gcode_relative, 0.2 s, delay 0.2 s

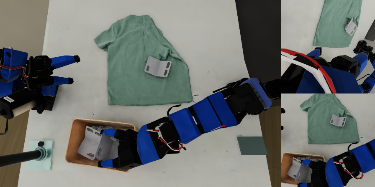R -158 64 139, -38 84 -40, -89 -21 40, 59. L 20 166 136, 9 -65 -75, 39 -67 63, 74. Camera -108 -38 498, 23 7 -97, 3 -100 -7

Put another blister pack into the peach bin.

T1 G91 G1 X-1.4 Y0.3 Z-0.3 A-0.5 B-0.2 C0.1 S74.4
T2 G91 G1 X0.0 Y0.0 Z0.0 A0.0 B0.0 C0.0 S74.1
